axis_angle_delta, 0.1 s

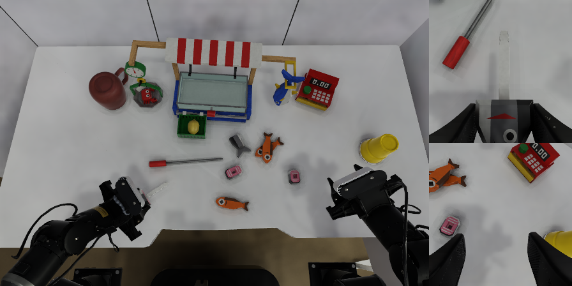R 238 -284 170, 71 8 -70, 40 -87 31, 54. L 207 184 63, 38 -37 -85, -83 -54 -13, 46. Camera 127 2 757, 31 -1 -95, -2 -100 0

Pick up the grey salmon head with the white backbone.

right position: 0.2 0.2 0.0; rotation: 0.21 0.97 0.14 0.9; gripper: 5.4
left position: 0.8 -1.7 2.7; rotation: -0.48 -0.77 0.42 13.6; gripper: 3.5
